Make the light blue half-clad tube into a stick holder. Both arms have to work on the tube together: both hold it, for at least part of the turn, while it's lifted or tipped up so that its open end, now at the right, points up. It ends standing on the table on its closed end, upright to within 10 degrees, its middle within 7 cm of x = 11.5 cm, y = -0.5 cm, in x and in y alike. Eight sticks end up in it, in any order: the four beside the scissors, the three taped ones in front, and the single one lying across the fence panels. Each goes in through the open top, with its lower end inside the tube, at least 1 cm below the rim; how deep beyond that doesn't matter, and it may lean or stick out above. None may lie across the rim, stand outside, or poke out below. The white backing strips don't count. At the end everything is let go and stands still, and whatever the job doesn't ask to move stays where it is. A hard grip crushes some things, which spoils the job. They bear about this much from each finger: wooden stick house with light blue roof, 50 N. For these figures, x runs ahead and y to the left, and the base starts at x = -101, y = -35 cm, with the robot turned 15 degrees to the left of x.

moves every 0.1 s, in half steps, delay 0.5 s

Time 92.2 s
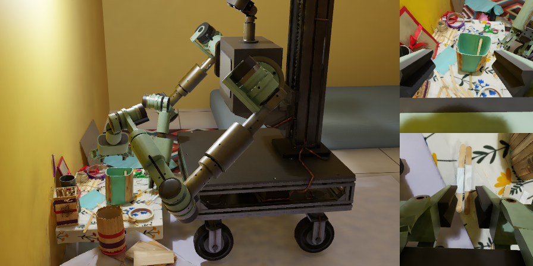C521 R454716667487592464406500534022e463671767 L420669632481565574597501525068e482641512 E500558

R496506501506500501487
R496506503508500499500
R496508503508500499500
R496508501508500501500
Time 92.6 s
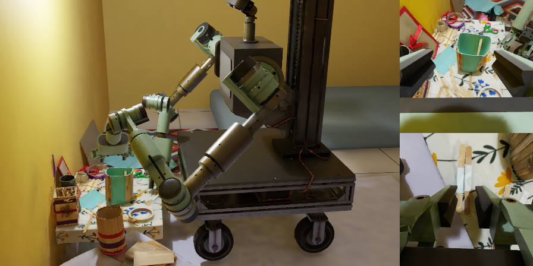C521 R454717667487593465406500534013e463671766 L420669632481565574597501525068e482641512 E500558

R496506503508500501500
R496506503508502501500
R496506501508502501500
R496506501506500501500
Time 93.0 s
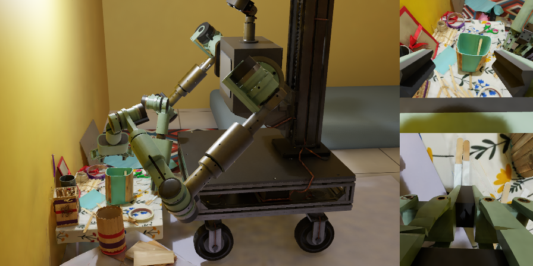C521 R453718667487595471406498535000e462670763 L420669632481565574597501525068e482641512 E500558

R498506502
R500508502
R500506500
R500506500
